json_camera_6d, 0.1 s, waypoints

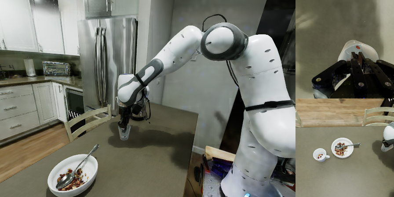R -148 196 765, -8 95 31, -22 28 -93, 11. Camera 497, 8 -95 -31
{"arm": {"position": [-0.148, 0.196, 0.765], "rotation": [0.971, 0.147, -0.187, -0.223, 0.284, -0.933], "gripper": 0.011}}

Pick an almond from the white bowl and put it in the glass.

{"arm": {"position": [-0.147, 0.196, 0.764], "rotation": [0.971, 0.147, -0.188, -0.224, 0.287, -0.931], "gripper": 0.024}}
